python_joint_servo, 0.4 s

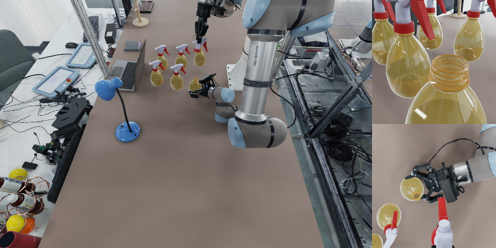R joints 24 -30 112 -103 102 -118, 341 121 368, 16 41 -90, -33 88 35, 17. L joints -9 -105 -82 -181 -62 -25, 354 145 32, 59 -64 -49, -73 -68 0, 87. Camera 368 1117 1009, 3 -58 -82, -100 -3 -1
right.servo_j([0.411, -0.526, 1.950, -1.790, 1.787, -2.056])
right.gripper.move(0.017)
left.servo_j([-0.160, -1.839, -1.424, -3.165, -1.076, -0.432])
left.gripper.move(0.087)

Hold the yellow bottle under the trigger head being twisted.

right.servo_j([0.416, -0.249, 1.536, -2.127, 1.851, -1.980])
right.gripper.move(0.000)
left.servo_j([-0.159, -1.839, -1.425, -3.165, -1.075, -0.432])
